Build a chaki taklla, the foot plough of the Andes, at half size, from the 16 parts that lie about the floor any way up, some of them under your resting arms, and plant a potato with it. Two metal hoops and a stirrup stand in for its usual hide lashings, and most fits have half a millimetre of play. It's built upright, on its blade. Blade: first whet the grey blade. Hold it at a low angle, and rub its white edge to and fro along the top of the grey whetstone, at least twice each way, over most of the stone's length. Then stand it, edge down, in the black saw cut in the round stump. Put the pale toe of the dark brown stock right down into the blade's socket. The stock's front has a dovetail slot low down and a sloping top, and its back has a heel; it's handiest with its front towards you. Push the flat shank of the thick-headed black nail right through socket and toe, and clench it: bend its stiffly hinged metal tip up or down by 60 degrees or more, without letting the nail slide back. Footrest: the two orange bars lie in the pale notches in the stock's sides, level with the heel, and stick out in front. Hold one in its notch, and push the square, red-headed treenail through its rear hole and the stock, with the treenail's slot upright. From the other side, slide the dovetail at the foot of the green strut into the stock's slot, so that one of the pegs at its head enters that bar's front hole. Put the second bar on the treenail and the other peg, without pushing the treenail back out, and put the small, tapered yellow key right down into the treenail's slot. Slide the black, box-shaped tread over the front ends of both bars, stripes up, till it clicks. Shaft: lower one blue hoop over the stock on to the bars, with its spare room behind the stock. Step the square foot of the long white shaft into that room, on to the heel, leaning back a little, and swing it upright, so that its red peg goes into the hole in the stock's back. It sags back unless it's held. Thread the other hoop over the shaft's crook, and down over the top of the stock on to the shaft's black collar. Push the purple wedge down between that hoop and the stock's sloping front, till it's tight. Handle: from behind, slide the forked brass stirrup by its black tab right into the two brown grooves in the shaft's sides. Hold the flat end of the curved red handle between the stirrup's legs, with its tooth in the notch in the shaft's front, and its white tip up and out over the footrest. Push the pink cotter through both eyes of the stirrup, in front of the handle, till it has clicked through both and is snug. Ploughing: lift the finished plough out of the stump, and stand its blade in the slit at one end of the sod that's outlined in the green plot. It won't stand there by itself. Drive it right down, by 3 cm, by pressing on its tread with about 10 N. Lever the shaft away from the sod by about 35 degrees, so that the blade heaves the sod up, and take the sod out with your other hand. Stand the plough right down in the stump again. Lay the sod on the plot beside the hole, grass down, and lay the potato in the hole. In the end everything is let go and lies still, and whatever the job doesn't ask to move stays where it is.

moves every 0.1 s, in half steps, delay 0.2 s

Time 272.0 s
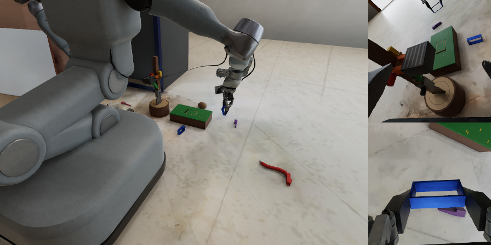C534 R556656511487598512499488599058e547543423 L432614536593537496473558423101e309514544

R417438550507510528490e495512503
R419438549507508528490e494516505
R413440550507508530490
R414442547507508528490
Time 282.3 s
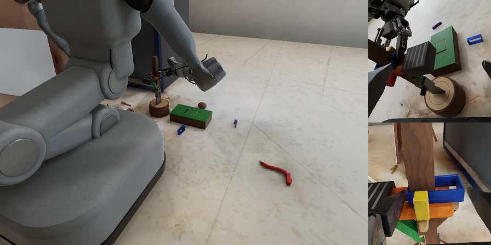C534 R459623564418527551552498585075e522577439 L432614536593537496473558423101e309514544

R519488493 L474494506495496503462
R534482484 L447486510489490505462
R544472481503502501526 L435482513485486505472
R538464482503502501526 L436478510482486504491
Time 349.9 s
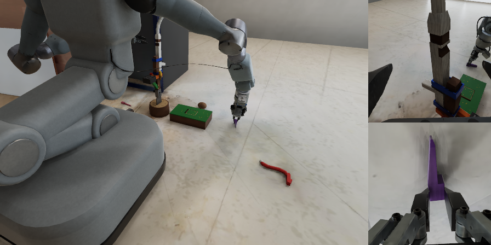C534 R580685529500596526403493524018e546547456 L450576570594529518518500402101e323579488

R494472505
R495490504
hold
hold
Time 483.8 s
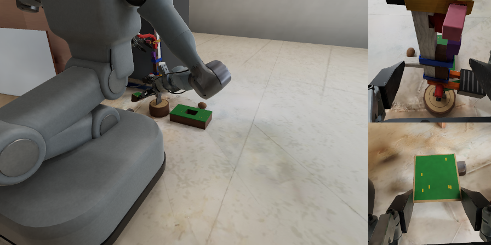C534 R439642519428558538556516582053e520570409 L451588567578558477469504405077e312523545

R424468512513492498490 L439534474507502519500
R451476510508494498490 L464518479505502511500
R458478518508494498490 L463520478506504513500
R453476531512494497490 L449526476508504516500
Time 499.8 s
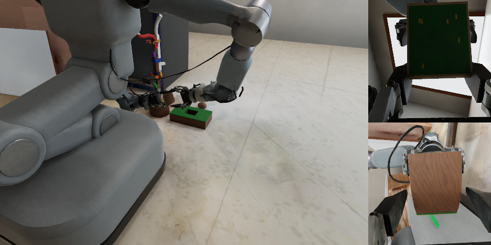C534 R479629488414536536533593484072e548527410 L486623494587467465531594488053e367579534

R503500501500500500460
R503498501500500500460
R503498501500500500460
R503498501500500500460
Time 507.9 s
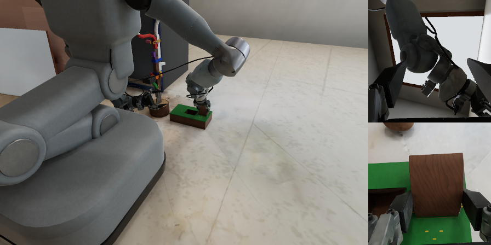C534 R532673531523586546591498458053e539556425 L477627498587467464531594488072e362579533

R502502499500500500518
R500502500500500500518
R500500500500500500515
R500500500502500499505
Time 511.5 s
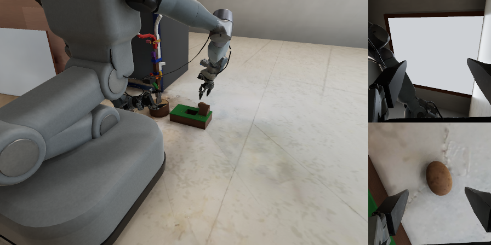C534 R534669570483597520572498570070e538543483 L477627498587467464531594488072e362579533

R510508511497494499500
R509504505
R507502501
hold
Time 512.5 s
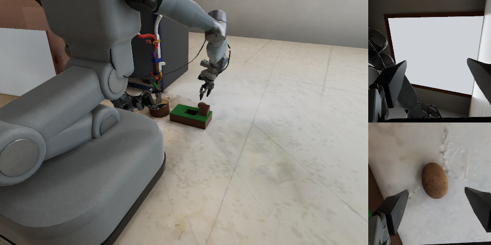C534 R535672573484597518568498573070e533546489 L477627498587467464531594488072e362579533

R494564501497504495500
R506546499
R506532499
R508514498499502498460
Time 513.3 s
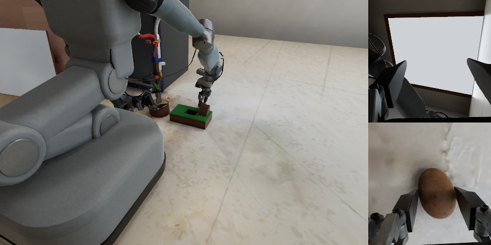C534 R533685574489598516570496571045e521554495 L477627498587467464531594488072e362579533

R501502497500500500460
R501480497
R501458497
R500446504
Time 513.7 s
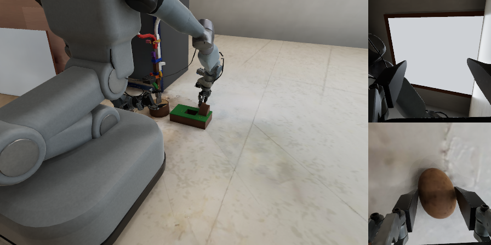C534 R533685574489598516570497571045e522553495 L477627498587467464531594488072e362579533

R493450508
R491472504
R497490504
hold
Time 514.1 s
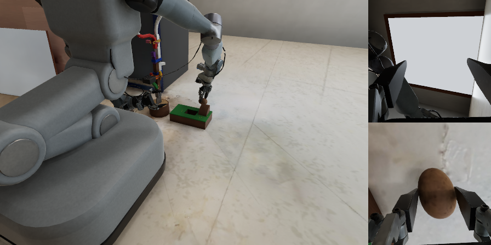C534 R533676574489598516570496571045e530548491 L477627498587467464531594488072e362579533

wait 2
R504484498499504489490
R506468495500506480490
R495448494501502473490
R490440487498502468490
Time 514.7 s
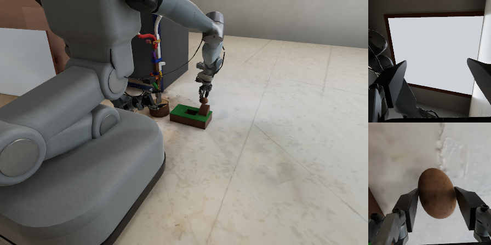C534 R536673573497599516572491569045e533544490 L477627498587467464531594488072e362579533

R469446468496498473490
R458456453495496480490
R481466441492494477490e480362580
R483480435490492483490e478408552
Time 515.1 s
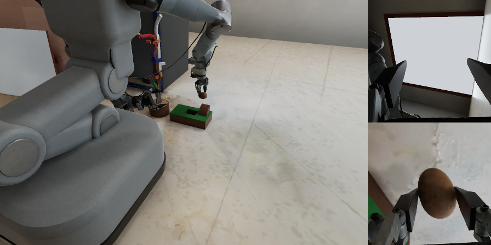C534 R532663570513598515572480566045e538534490 L477627498587467464531594488072e362579533

R473492433489490492490
R460500430488494499490
R471500456494496501490e485470520
R476500463494494501490e487474519
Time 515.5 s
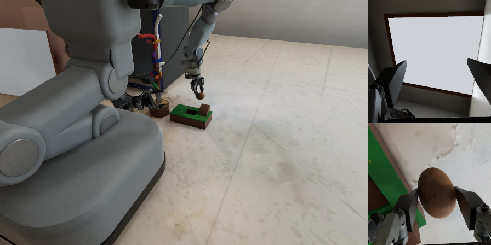C534 R527660558522597509568478570045e535516499 L477627498587467464531594488072e362579533

R470502450492494502490
R459508436490494502490
R472506456493496503490e487482515
R478510464495498503490e480482523
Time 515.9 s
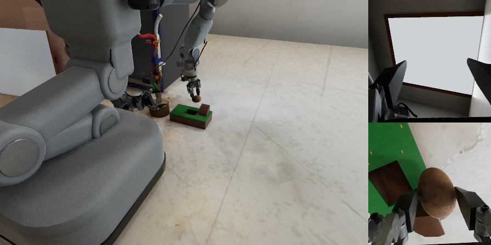C534 R520660549520598505565483574045e534512502 L477627498587467464531594488072e362579533

R483510468496496500490
R476514463495496503490
R480514467
R484510475496498502490e472486529
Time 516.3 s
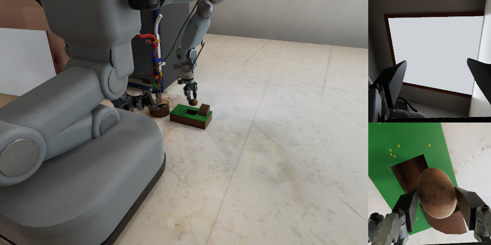C534 R516662541519598502564487575045e531509504 L477627498587467464531594488072e362579533

R490514483e462482538
R503512496
R508514498
R504516498e478502519
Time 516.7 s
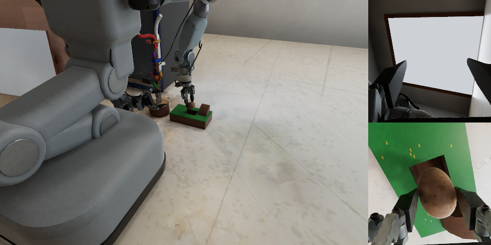C534 R512665537517599500564489576045e527508508 L477627498587467464531594488072e362579533

R498516496e473502522
R504514498
R505508502
R502506499
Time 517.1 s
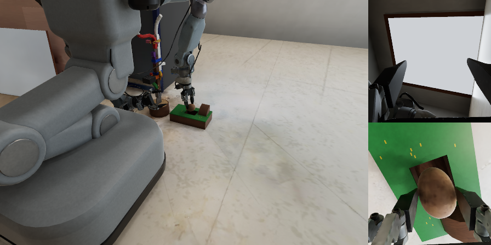C534 R512668536517599500564489576045e524509511 L477627498587467464531594488072e362579533

hold
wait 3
R500506500497500499490
R500512500
R501514497496500497490
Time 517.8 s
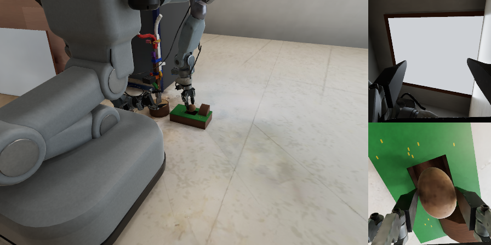C534 R513669537518598500564489576045e523510512 L477627498587467464531594488072e362579533

R500514496
R499514498
R501514497e484508512
R499514498497500499490e482510513
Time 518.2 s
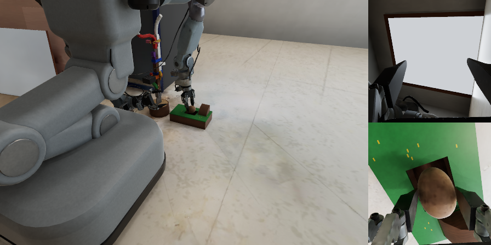C534 R513671537519598498563489577045e521513513 L477627498587467464531594488072e362579533

R502510499
R502512499
R500514500
R497510499
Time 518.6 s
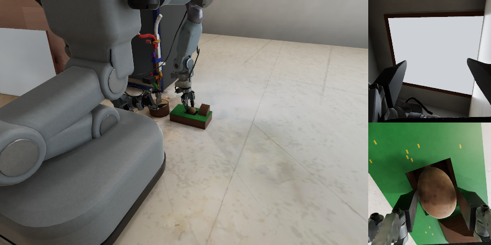C534 R513674536519598497563490577045e519515514 L477627498587467464531594488072e362579533

R498510501
R498512501
R497510499
R499510498
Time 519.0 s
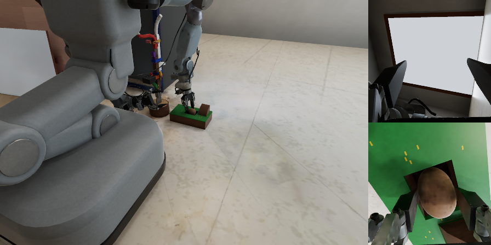C534 R513677536520598497563490577045e518517514 L477627498587467464531594488072e362579533

R500512500
R500510500
R500504500
R500500500
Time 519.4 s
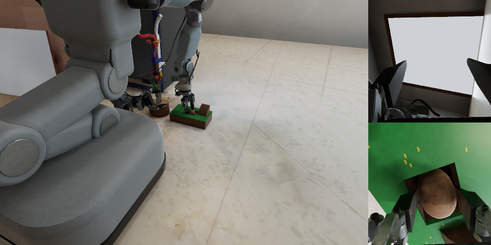C534 R513678536519598497563490577045e518519514 L477627498587467464531594488072e362579533

hold
R500498500
R499496498
hold
R500498500500500500514
R500500500500500500506
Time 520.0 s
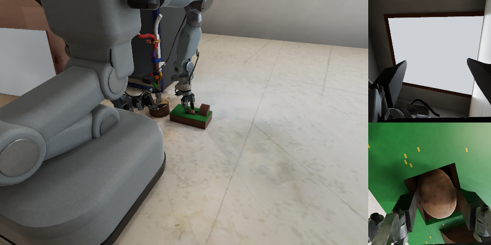C534 R513678536519598497563490577045e518518514 L477627498587467464531594488072e362579533

hold
hold
hold
hold
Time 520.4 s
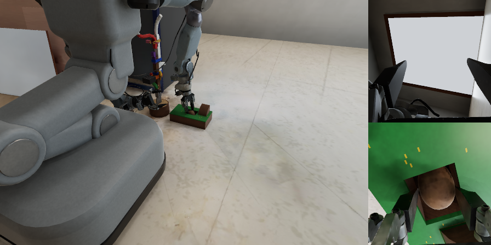C534 R513678536519598497563490577046e518518514 L477627498587467464531594488072e362579533

hold
R499486498
R499474498
R500462500500502500524
R502456499500502500522
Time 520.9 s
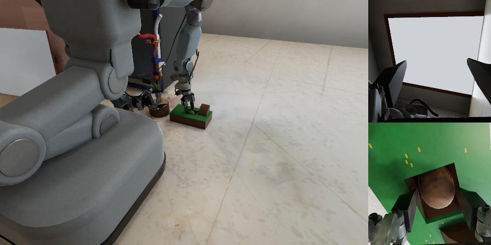C534 R513676536519598497563490577048e518517514 L477627498587467464531594488072e362579533

R496438500500500500514
R493422499
R490428502
R492442502
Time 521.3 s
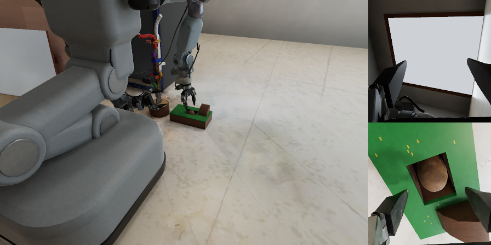C534 R513666536520598497563489577070e520508514 L477627498587467464531594488072e362579533

R494470496
R496488497e495486503
R498498496e495494503
hold
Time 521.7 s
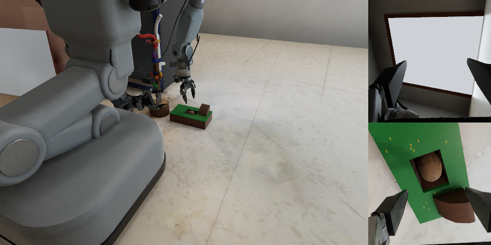C534 R512657537520598497563489577070e521499513 L477627498587467464531594488072e362579533

hold
hold
hold
hold
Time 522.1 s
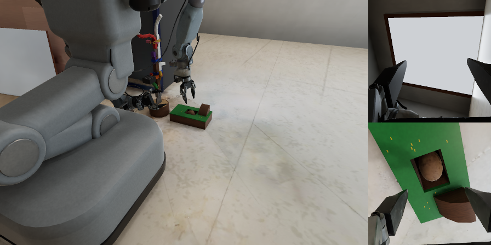C534 R512657537520598497563489577070e521499513 L477627498587467464531594488072e362579533

hold
hold
hold
hold
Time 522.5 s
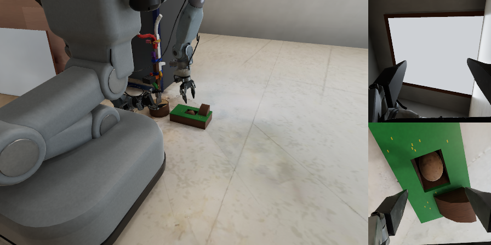C534 R512657537520598497563490577070e521499513 L477627498587467464531594488072e362579533

hold
hold
hold
hold
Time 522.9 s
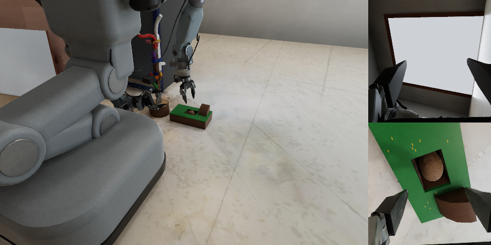C534 R512657537520598497563490577070e521499513 L477627498587467464531594488072e362579533

done
